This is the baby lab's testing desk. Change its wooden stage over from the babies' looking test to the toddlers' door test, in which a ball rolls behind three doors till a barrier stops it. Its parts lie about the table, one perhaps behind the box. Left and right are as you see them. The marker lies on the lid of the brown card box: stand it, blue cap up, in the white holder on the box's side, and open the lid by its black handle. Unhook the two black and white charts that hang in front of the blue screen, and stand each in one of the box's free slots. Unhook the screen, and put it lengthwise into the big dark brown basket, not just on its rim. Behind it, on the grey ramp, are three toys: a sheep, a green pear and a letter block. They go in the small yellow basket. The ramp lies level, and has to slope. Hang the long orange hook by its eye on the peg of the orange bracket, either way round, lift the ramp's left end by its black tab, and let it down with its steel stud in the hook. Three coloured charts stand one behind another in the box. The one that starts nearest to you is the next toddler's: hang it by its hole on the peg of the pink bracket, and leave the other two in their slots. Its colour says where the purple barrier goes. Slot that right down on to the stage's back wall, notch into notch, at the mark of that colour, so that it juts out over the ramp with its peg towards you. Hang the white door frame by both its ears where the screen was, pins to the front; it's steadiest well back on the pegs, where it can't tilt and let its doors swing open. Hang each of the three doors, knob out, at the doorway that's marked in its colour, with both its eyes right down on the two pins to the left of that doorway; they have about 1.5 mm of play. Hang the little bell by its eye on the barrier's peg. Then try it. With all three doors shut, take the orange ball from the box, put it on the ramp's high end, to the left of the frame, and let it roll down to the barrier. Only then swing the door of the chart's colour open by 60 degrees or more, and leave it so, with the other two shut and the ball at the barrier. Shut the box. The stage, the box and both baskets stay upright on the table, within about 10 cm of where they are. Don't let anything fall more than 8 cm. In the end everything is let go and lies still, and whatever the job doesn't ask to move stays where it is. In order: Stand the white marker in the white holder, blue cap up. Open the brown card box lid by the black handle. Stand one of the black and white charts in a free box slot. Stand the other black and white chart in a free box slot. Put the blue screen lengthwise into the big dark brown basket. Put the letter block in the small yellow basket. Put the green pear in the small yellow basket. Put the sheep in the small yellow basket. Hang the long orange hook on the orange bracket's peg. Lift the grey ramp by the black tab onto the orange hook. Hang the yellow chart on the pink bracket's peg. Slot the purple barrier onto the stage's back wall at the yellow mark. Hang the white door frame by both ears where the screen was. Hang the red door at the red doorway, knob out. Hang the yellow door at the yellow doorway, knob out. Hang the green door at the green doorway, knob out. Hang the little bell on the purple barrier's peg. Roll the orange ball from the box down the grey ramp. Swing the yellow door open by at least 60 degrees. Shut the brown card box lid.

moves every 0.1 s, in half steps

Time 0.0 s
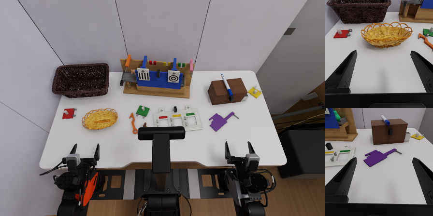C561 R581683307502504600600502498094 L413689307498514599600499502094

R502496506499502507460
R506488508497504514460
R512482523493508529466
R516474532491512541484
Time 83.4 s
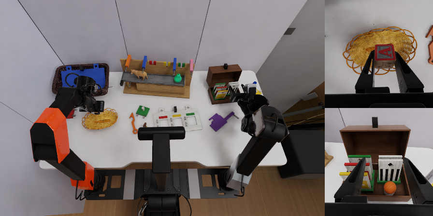C561 R595683384488514598599502512063 L418688348501596527600499498030

L426534464466492501490
L446530475472496501490
L461526484478498500490
L482534493488500498490
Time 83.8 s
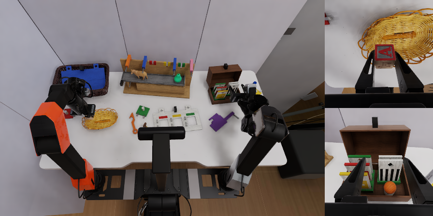C561 R595683384488514598599502512063 L408692344499599512600501500030

L495544498
L502556495
L502562495
L502550495
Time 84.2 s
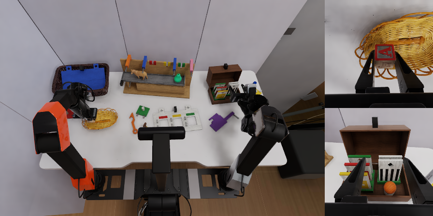C561 R595683384488514598599502512063 L407701344499599512600501501030

L501536497
L502520499
L501512497
L501506497
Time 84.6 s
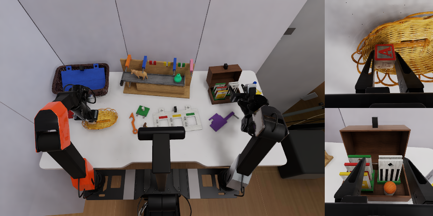C561 R595683384488514598599502512063 L407705343499599511600501501030

L502504499
hold
hold
hold
hold
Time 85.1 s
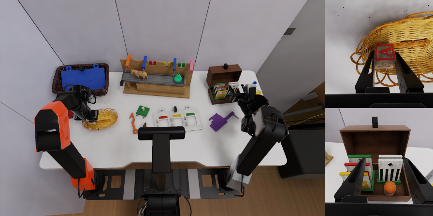C561 R595683384488514598599502512063 L407706343500599510600500501030

hold
hold
hold
L500500500500500500514
L500500500500500500512
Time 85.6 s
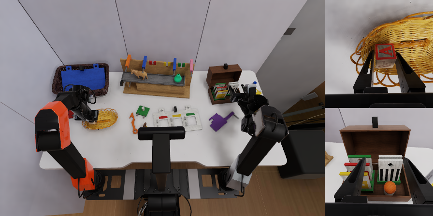C561 R595683384488514598599502512063 L407706343500599510600500501037

L500500500500500500508
hold
hold
hold
L498486501
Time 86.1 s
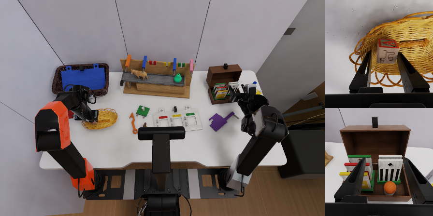C561 R595683384488514598599502512063 L408705343500600510600500500041

L497470499
L496448500
L495432498
L496426502505498502500
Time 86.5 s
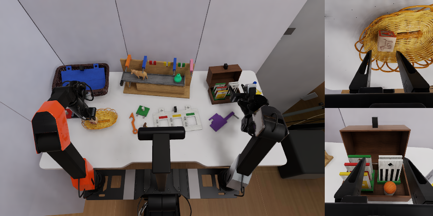C561 R595683384488514598599502512063 L407697342500600508600500500041

L499430503505498502500
L509452507509500501540
L518472512512502502540
L544488521520506502526
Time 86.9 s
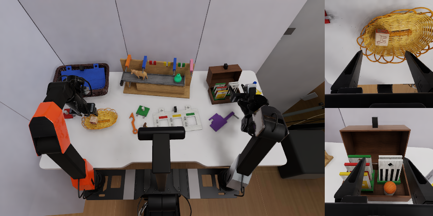C561 R595683384488514598599502512063 L410689344500599514600500500077

L560494529527508502508
L588490534534516499500
L606482540542518495500
L621478540546520491500
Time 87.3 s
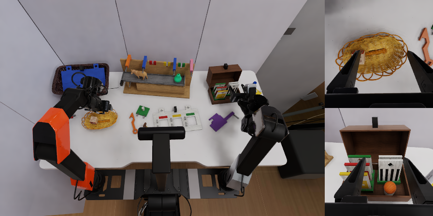C561 R595683384488514598599502512063 L428687353504592538599499490081

L625476538545520489500
L627480538542520487500
L627484538541520485500
L625488538541518485500
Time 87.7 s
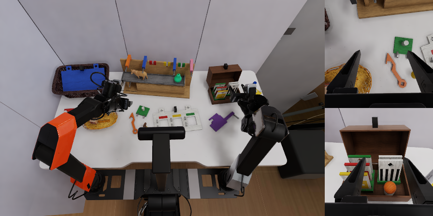C561 R595683384488514598599502512063 L454682362520575563597495475081

L627492539541516483500
L627498539539516484500
L627502539537516484500
L628506541538516486500
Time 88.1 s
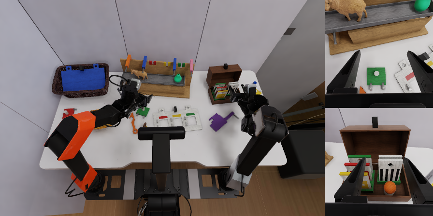C561 R595683384488514598599502512063 L479678371536549579592492463081

L628512541539516485500
L623520539539518485500
L618528537538518488500
L594538532534514492500
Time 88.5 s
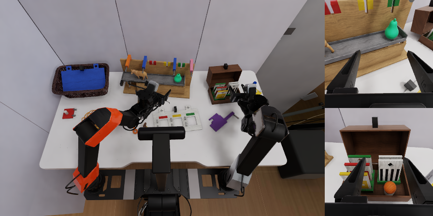C561 R595683384488514598599502512063 L502677378550519585587496450081

L575544529528512495500
L551540533516506497500
L535532537508504499500
L523518534
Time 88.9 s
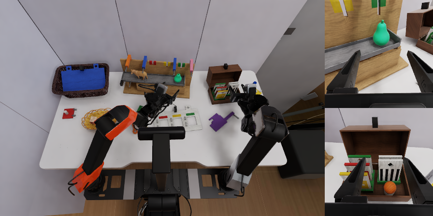C561 R595683384488514598599502512063 L512683384555508583584500445081

L515506531
L507502517
L502500506
hold
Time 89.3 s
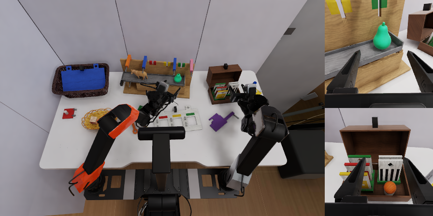C561 R595683384488514598599502512063 L514683387555507583584500445081

hold
hold
L507500512500498500492
L514502522500498500492
L522506536500500500484
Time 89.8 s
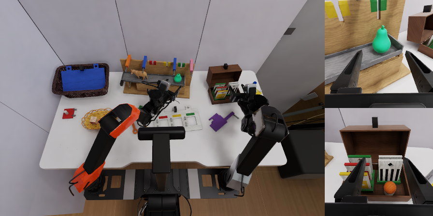C561 R595683384488514598599502512063 L516682389555507583584500445072

L526510546498500501484
L525510544498498501488
L523510538499498498495
L520510531
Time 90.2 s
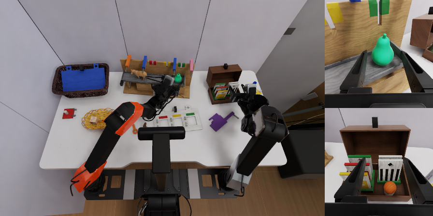C561 R595683384488514598599502512063 L521683397554507584584500446057

L514510527
L506508515
L502504506
L501502502500500500492
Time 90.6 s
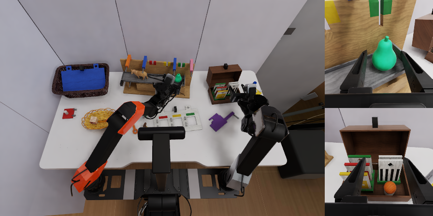C561 R595683384488514598599502512063 L522684399554507584584500446057

L501502502500500500492
L501504502498500501484
L500502500498500501484
L498502501500500500484
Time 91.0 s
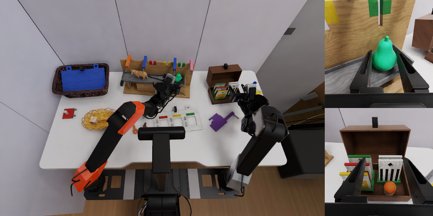C561 R595683384488514598599502512063 L522684399554507584584500446039

L498502501500500500484
L500502500500500500484
L500502500500500500484
L500500500500500500492
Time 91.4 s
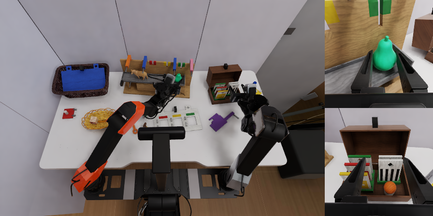C561 R595683384488514598599502512063 L522684399554507584584500446037

L498500501500500500492
L500484496500500500492
L501468493
L500466485
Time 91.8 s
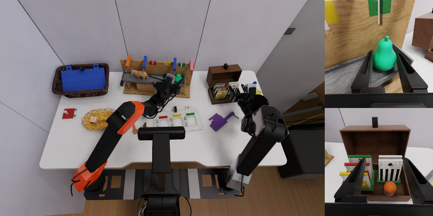C561 R595683384488514598599502512063 L522683399554509584584500446037

L499462481
L498466455
L495476432
L495480417
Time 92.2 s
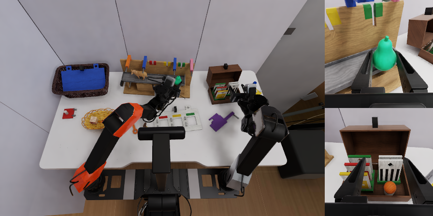C561 R595683384488514598599502512063 L521681393553509584584500446037

L493478416
L493478438
L495480458
L496484480
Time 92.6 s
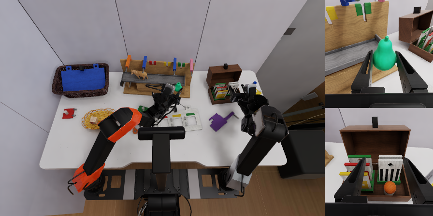C561 R595683384488514598599502512063 L520679380554508584584500446037

L499486492
L500488496
L500488496
L500490496
L501490497
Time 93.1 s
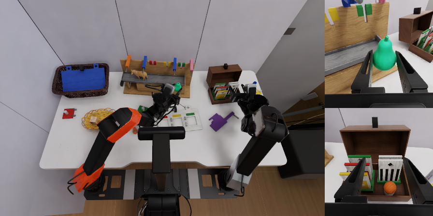C561 R595683384488514598599502512063 L520679380554508584584500446037

L501492497
L499496498
L499496498
hold
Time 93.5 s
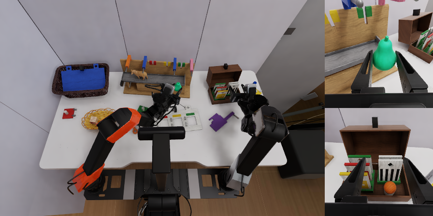C561 R595683384488514598599502512063 L520678380554507584584500446037

hold
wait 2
L490498498498502501490
L481496495494502502490
L459486485489506509490
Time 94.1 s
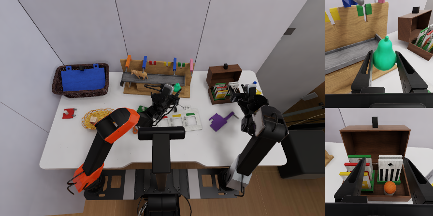C561 R595683384488514598599502512063 L518679378555512582583501444037

L441476479485508515490
L416462470489514524490
L402454463494522531490
L386462468499528538490
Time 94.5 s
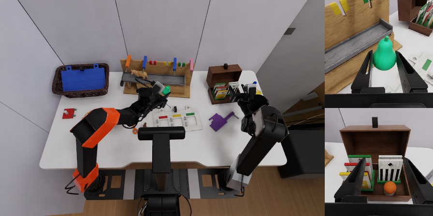C561 R595683384488514598599502512063 L505677373560529574575510435037

L384468471504534540490
L378484480501532539490
L376494485500530535490
L373502482493522529490
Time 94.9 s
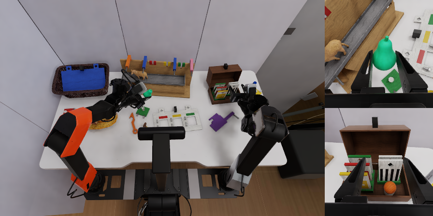C561 R595683384488514598599502512063 L483676367566548557549529418037

L372506476487516521490
L379510460481512512490
L381512450478506509490
L391514438476506504490
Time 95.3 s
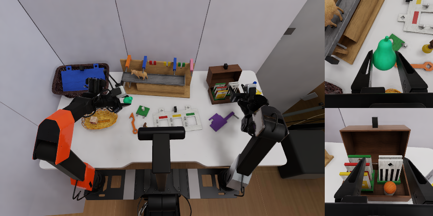C561 R595683384488514598599502512063 L456681358565564541535522409037

L398512433475504498490
L412518440476502495490
L422524450478502494490
L434532472482504494490
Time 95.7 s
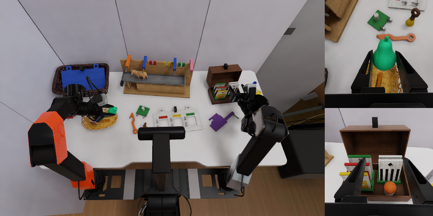C561 R595683384488514598599502512063 L439684346568567528531509405037

L439540489483506492490
L450542504484506494490
L457544512485502495490
L477544512492502497490
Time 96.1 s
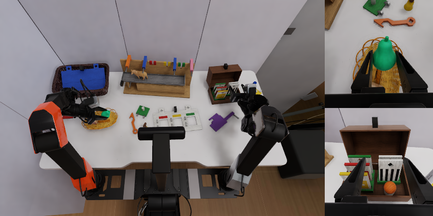C561 R595683384488514598599502512063 L430691346571568521527502404037

L493548505494500496490
L502554499
L503562497
L503550497
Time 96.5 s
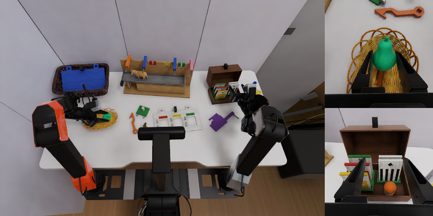C561 R595683384488514598599502512063 L429701346571567520527501404037

L503536497
L502518499
L502508499
hold
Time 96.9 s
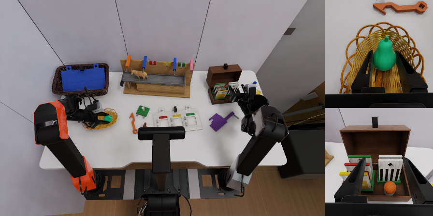C561 R595683384488514598599502512063 L429704346571567520527500404037

hold
hold
hold
hold
hold
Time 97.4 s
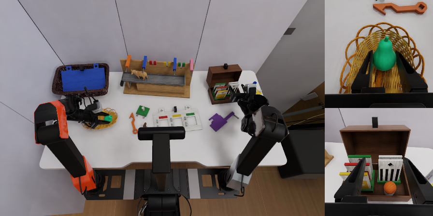C561 R595683384488514598599502512063 L429704346572567520527500404037

L500500500500500500514
L500500500500500500512
L500500500500500500508
hold
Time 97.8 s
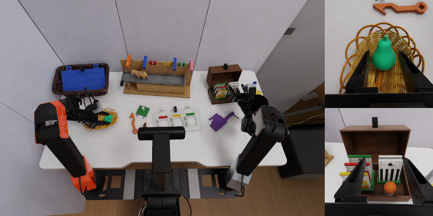C561 R595683384488514598599502512063 L429704346572567519527500404048

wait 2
L488490498
L480482498
L469466498
L466456497503498503500
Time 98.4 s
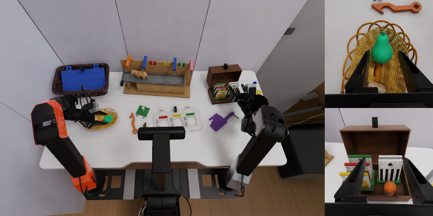C561 R595683384488514598599502512063 L426700344572567518526498403048

L471446497
L478438499
L486450508503494503540
L493464518504490505540
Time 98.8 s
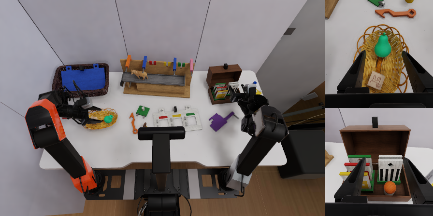C561 R595683384488514598599502512063 L423692344572567520528499404062

L507474527506484508531
L516474537510480509512
L543458534518480507500
L561450531523480508500
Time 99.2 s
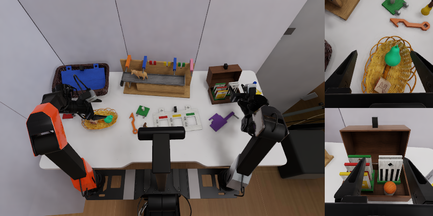C561 R595683384488514598599502512063 L428687353564569535545504411092

L576440526528478505500
L578438526531474502500
L569446525528466495500
L557454528523458488500
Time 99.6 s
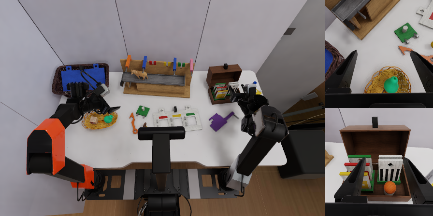C561 R595683384488514598599502512063 L441678360552561560566515426092

L548470532518454481500
L546482537515454474500
L548494536511454469500
L548502536509456466500
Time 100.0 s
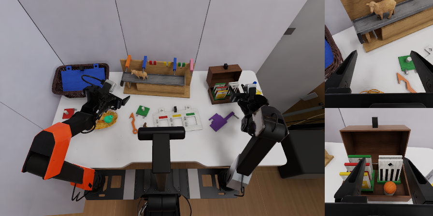C561 R595683384488514598599502512063 L450673368537544582590505457092

L557516537510460461500
L564524538510462461500
L569534540512466462500
L569536545517470463500
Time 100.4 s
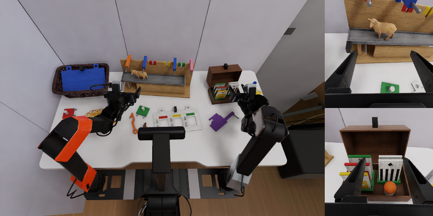C561 R595683384488514598599502512063 L461673376523524594596479482092

L553540547520474470500
L538542549520476476500
L519538551512482486500
L513532551504490494500
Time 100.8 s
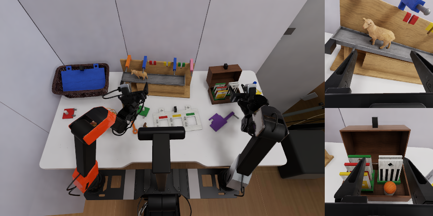C561 R595683384488514598599502512063 L468679385512510599594466492092

L505514543503494497500
L500504537
L500502520
L499500509
